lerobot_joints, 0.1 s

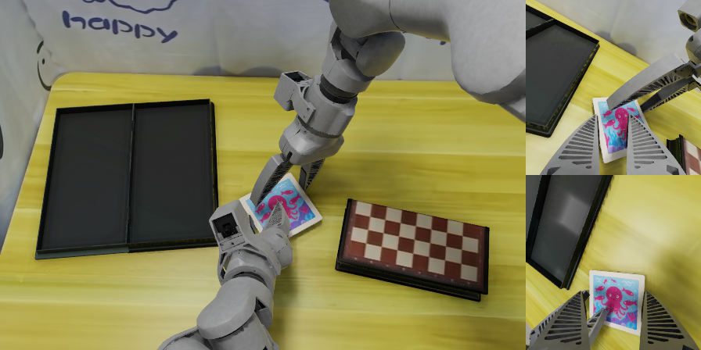R joints 31 -3 -150 -55 132 -53 28, 483 -34 46, -19 30 -93, 51 -78 -36, 98. L joints 98 -1 32 -127 -34 28 50, 436 -6 41, 76 -7 -65, 24 -89 39, 49. Camera 35 -16 861, 51 2 -86, 3 -100 0
{"right_j1.pos": 30.6, "right_j2.pos": -3.1, "right_j3.pos": -149.9, "right_j4.pos": -55.3, "right_j5.pos": 132.5, "right_j6.pos": -53.2, "right_j7.pos": 28.4, "right_grip.pos": 82, "left_j1.pos": 98.2, "left_j2.pos": -0.9, "left_j3.pos": 32.4, "left_j4.pos": -126.8, "left_j5.pos": -33.9, "left_j6.pos": 28.3, "left_j7.pos": 50.4, "left_grip.pos": 41}

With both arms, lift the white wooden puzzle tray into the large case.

{"right_j1.pos": 32.3, "right_j2.pos": -3.6, "right_j3.pos": -149.5, "right_j4.pos": -57.0, "right_j5.pos": 133.6, "right_j6.pos": -53.8, "right_j7.pos": 28.0, "right_grip.pos": 81, "left_j1.pos": 98.0, "left_j2.pos": -1.0, "left_j3.pos": 32.8, "left_j4.pos": -128.7, "left_j5.pos": -34.7, "left_j6.pos": 29.8, "left_j7.pos": 51.3, "left_grip.pos": 40}
